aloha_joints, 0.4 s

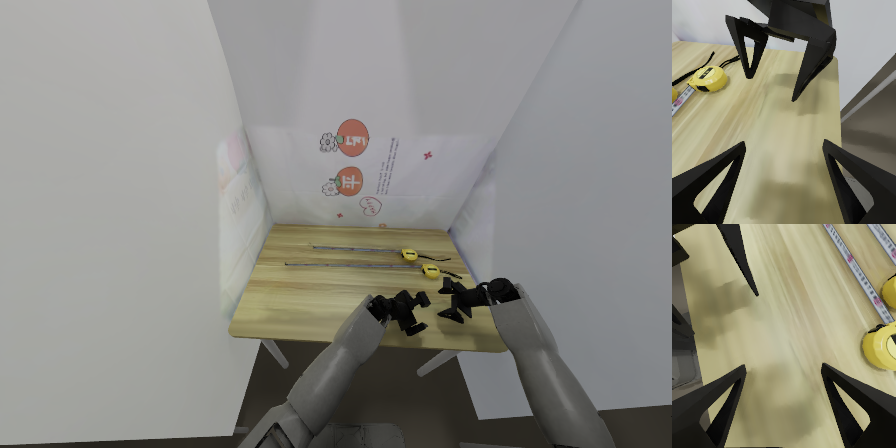R joints 3 -25 -8 92 30 -13 82, 496 -339 64, 22 53 -82, 93 -38 0, 89. L joints 8 4 -41 -85 -16 25 44, 456 -237 67, 16 -81 -56, -98 -19 -1, 89. Torso joints -228. Base. Camera 158 61 800, 72 0 -69, 0 -100 0
[0.147, 0.064, -0.721, -1.487, -0.273, 0.437, 0.761, 0.99, 0.057, -0.430, -0.145, 1.598, 0.516, -0.234, 1.437, 0.99, -0.228, 0.000, 0.000, 0.000]

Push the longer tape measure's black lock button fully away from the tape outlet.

[0.148, 0.064, -0.721, -1.486, -0.273, 0.436, 0.761, 0.99, 0.056, -0.430, -0.145, 1.598, 0.516, -0.234, 1.438, 0.99, -0.228, 0.020, -0.001, 0.000]
